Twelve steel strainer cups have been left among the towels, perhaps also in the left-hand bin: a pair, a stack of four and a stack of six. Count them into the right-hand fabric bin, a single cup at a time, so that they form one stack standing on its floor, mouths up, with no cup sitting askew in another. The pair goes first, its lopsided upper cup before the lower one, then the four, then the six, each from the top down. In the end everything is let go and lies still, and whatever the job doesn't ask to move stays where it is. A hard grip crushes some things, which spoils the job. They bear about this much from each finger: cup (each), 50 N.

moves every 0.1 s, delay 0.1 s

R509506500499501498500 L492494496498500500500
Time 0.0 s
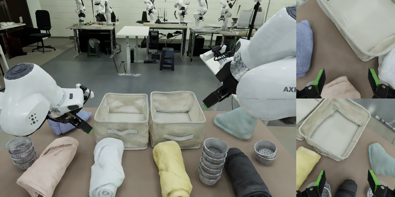C529 R558577387487579560583475550087e603515238 L437617400519585548583513445087e391506276

R519512499498501497500 L483489491497499500500
R528518499496502496500 L474483487496499500500
R530519499496502496500 L472485484495500500500
R531519499496502495500 L469488484495500499500
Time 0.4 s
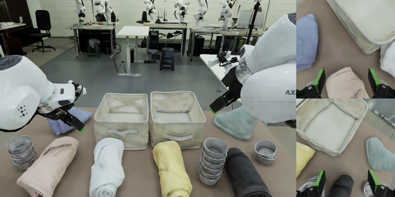C529 R568583386493582556583474549087e603515238 L428612395518588544583510446087e387507268

R531519500497502495500 L469488485495499499500
R530519500496502495500 L469489484495499500500
R530519500496501495500 L470489485495500500500
R530519500496501495500 L469490486495500500500
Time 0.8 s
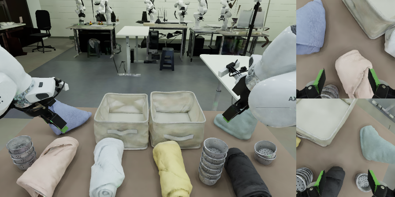C529 R580591386500586552582470548087e601514239 L416607389518591538584505446087e382510257

R531519500496502495500 L468491486495500500500
R530520500497502494500 L468491485495499500500
R530520500496502495500 L468491485495499500500
R530521500496502495500 L468492485496500500500
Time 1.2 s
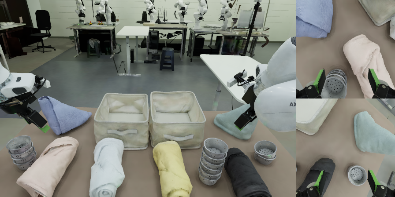C529 R593599385508588547582467548087e598513243 L402604383518593531585501447087e380513249

R529520500496502495500 L468493486
R517512501499501497500 L481497491
R513511501 L485500492
R514512500500500499500 L485503492
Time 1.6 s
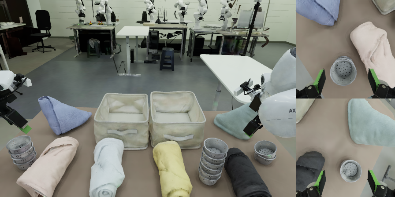C529 R601605386513589544581465547087e597511247 L393602379519594529585500447087e379516243

R519515499 L479502491
R511509501 L486500493
R506508500 L495502497
R505509500 L498503499
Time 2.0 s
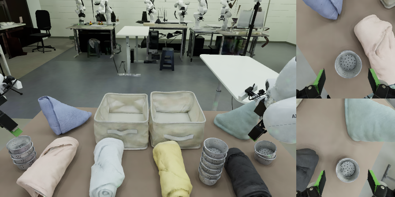C529 R606610385514589543581465547087e597510249 L387603377519594529585500447087e379517241

R506510501 L498504499
R506508501 L497503500
R505506500 L498502500
R504507500 L498502500
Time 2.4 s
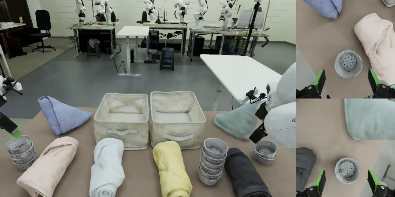C529 R608613385514589543581465547087e596510251 L387604376519594529585500447087e379517241

R504507501 L497503499
R504506501 L497503499
R503503500 L498501500
hold
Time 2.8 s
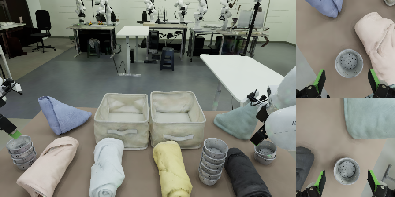C529 R609615385514589543581465547087e597509253 L386605376519594529585500447087e379517241

hold
hold
R505511500499497500500
R508520500499494500500
R506517501499496500500
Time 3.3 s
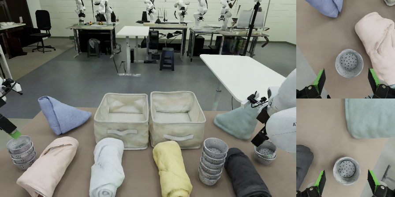C529 R611619385512590543579465551087e597509255 L386605376519594529585500447087e379517241

R504513501500497500500
R505510500499497499500
R507515500
R505513502
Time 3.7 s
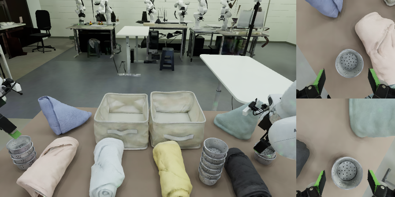C529 R613624385511590542577465554087e598508260 L386605376519594529585500447087e379517241

R503508501
R503507500
R503507500
R503508501
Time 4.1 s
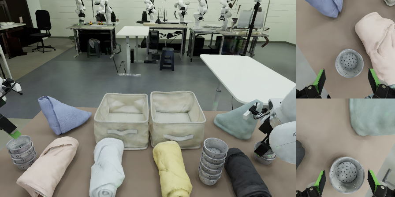C529 R615628385511590542576465554087e599507264 L386605376519594529585500447087e379517241

R503507501
R502504500
R501502500500499500460
R500501500500499500460
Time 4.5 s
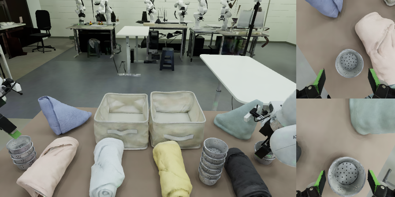C529 R616629385511590542576465555086e599507266 L386605376519594529585500447087e379517241

R500501500500500500460
R499501500500500500460
R499501500500500500460
R499501500500500500460
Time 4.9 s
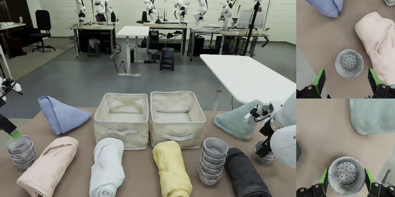C529 R616629385511590542576465555075e599507266 L386605376519594529585500447087e379517241

R499501500500500500460
R495490500
R490479500
R486459501500502503490
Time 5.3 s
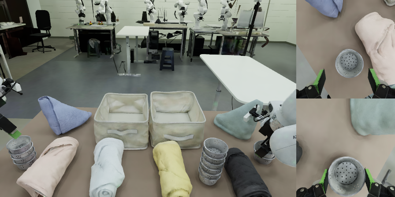C529 R614626386511590543576465555075e599508262 L386605376519594529585500447087e379517241

R485449502501504505490
R477449507501504506490
R468454511500505506490
R465466513500504506490
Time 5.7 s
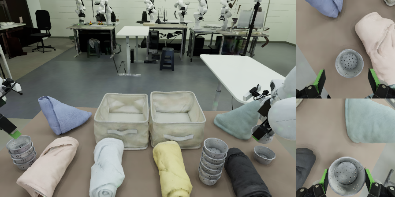C529 R604607388507590544582470549075e600510251 L386605376519594529585500447087e379517241

R470474512500503505490
R473484511500503504490
R470485513500503504490
R468486514500503504490
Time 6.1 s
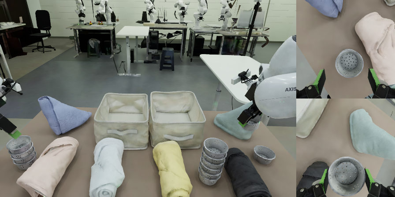C529 R592598394503590544586475545075e600509253 L386605376519594529585500447087e379517241

R469487513501503504490
R469489514501503504490
R468490515500503504490
R469492516500503504490
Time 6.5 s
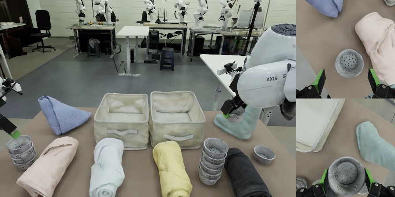C529 R579595399501590545589479540075e598508258 L386605376519594529585500447087e379517241

R468492517500503504490
R468493517501503504490
R469493518501503504490
R470495519501502504490
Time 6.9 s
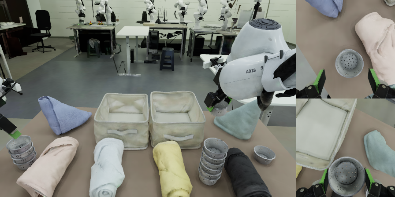C529 R566593406498589545592484536075e596507267 L386605376519594529585500447087e379517241

R472497518500502504490
R482498512500502503490
R486498510
R488497509501501502490
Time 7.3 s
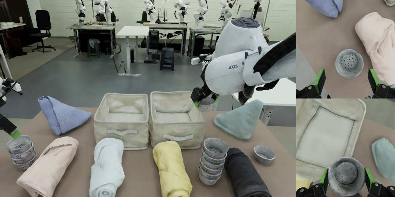C529 R558593412495589545593488534075e594507274 L386605376518594529585500447087e379517241

R486498511
R489500510501501501490
R492498507501502501490
R494497505
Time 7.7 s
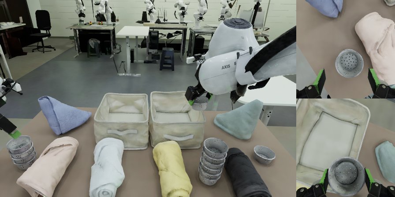C529 R553593415494589546594489532075e594507278 L386605376518594529585500447087e379517241

R496498505
R495499506
R495499506500501501490
R495498506
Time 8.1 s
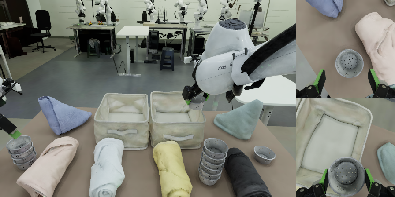C529 R550594417494588546595490531075e593507281 L386605376518594529585500447087e379517241

R497497504
R498497501
R500497500
R501497500
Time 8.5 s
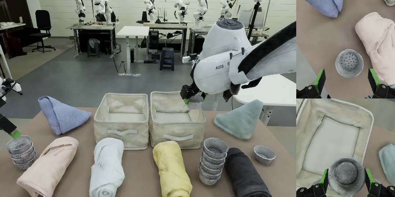C529 R549594418494588546595491531075e593507282 L386605376518594529585500447087e379517241

R501497500
R501497500
R500497500
hold
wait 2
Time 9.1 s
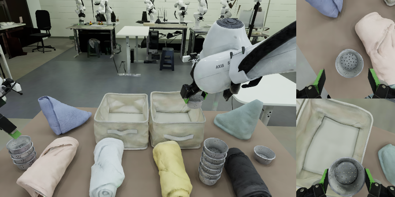C529 R549593418494588546595491531075e593507282 L386605376518594529585500447087e379517241

hold
R493506505500500501490
R485513510500501502490
R478520517501502503490
R477522520501502503490
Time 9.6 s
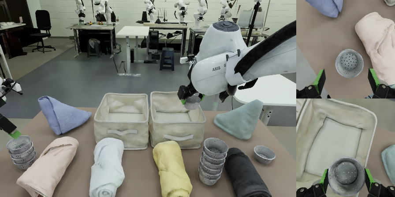C529 R544598421492588547595493529075e592508287 L386605376518594529585500447087e379517241

R479522521501502502490
R480523520500502502490
R484526520501502503490
R487528519501502503490
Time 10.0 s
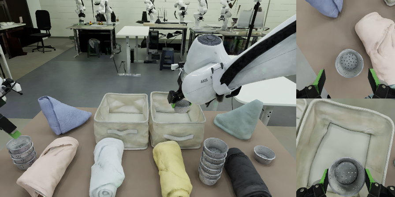C529 R536608429490588547596496527075e590512300 L386605376518594529585500447087e379517241

R491531515501502502490
R492532511500502502490
R496520506
R499514504501501501490
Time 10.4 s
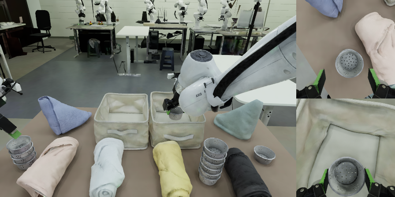C529 R534620433489587548597499524075e589515309 L386605376518594529585500447087e379517241

R499514502501502501490
R498521501
R499520502
R500510502
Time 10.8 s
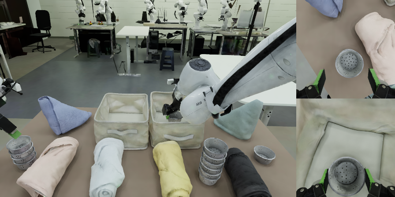C529 R534626434489587548597500523075e588517312 L386605376518594529585500447087e379517241

R499506500
R498508500
R499510501
R499510501
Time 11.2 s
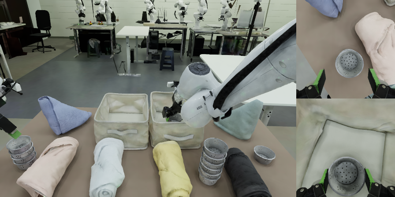C529 R534629433489587548597500523075e588518314 L386605376518594529585500447087e379517241

R499508501
R499508501
R499506501
R499504501500500501514
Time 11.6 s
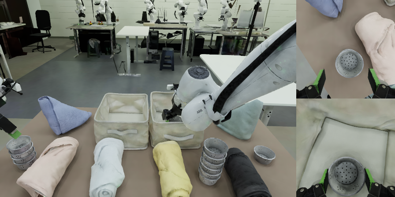C529 R534632434489587548597500523075e587519315 L386605376518594529585500447087e379517241

R499502501500500501513
R500502500500500501513
R500502500500500500507
hold
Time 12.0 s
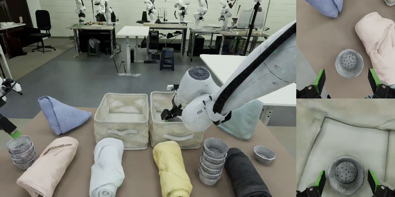C529 R534632434489587549597500522087e587519315 L386605376518594529585500447087e379517241

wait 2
R499487501
R499474501
R502454497500498500500
R505446493499496500500
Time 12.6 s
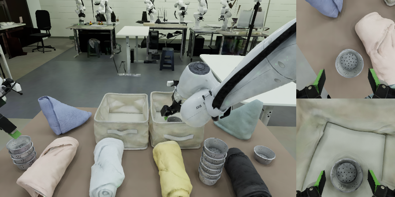C529 R533622434488586549597500523087e588516310 L386605376518594529585500447087e379517241

R513446486499495500500
R518450480499495500500
R521466476500496501500
R521478475499497501500
